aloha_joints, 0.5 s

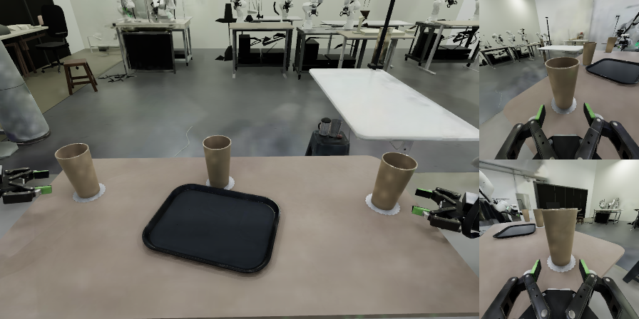R joints -7 26 -41 -133 86 76 -154, 476 -533 54, 57 81 -10, 82 -57 0, 87. L joints 4 17 35 -129 -84 93 145, 535 522 85, 54 -79 -28, -82 -57 1, 87. Camera -85 -31 577, 83 -1 -56, -1 -100 0
[0.077, 0.299, 0.619, -2.252, -1.459, 1.624, 2.525, 1.00, -0.120, 0.462, -0.715, -2.321, 1.507, 1.330, -2.694, 1.00]

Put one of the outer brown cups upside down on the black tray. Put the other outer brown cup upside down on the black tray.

[0.148, 0.439, 0.569, -2.220, -1.561, 1.474, 2.631, 0.99, -0.120, 0.462, -0.715, -2.321, 1.507, 1.330, -2.694, 0.99]
